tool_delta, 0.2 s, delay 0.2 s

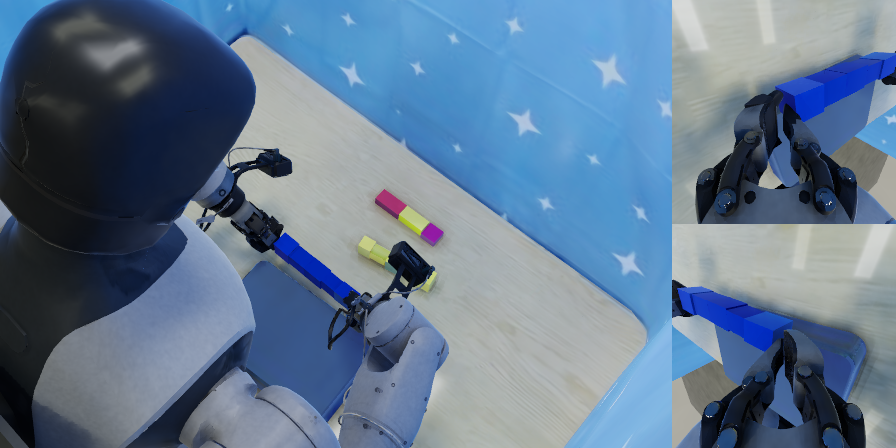R 33 1285 553, -27 79 55, 70 55 -46, 0. L -107 1290 676, 56 80 -20, 53 -54 -65, 0. Camera 1369, 0 88 48, 100 0 0

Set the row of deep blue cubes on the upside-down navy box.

R448500484503494491500 L435527495500504495500
